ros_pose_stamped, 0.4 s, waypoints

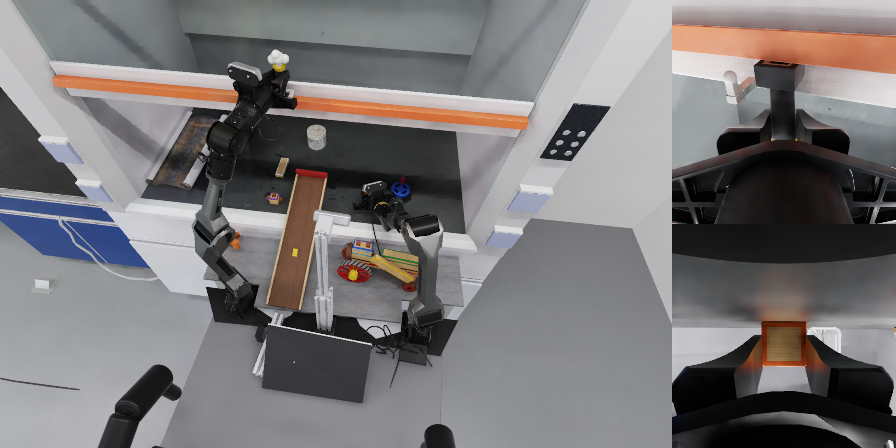R 461 -66 23, 80 44 -40, -48 88 0, 31. L 302 166 595, 95 -29 11, 29 96 -1, 22. Camera -461 -101 1108, 57 10 -82, 17 -98 1
right_pose: {position: {x: 0.4613, y: -0.0657, z: 0.0234}, orientation: {x: -0.209, y: 0.810, z: 0.136, w: 0.531}}
right_gripper: {position: 0.0305}
left_pose: {position: {x: 0.3021, y: 0.1660, z: 0.5948}, orientation: {x: 0.096, y: 0.660, z: -0.114, w: 0.736}}
left_gripper: {position: 0.0221}

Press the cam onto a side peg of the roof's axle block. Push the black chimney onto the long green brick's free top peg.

right_pose: {position: {x: 0.4629, y: -0.0732, z: 0.0564}, orientation: {x: -0.207, y: 0.813, z: 0.131, w: 0.528}}
right_gripper: {position: 0.0153}
left_pose: {position: {x: 0.2780, y: 0.1732, z: 0.5997}, orientation: {x: 0.097, y: 0.663, z: -0.111, w: 0.734}}
left_gripper: {position: 0.0060}
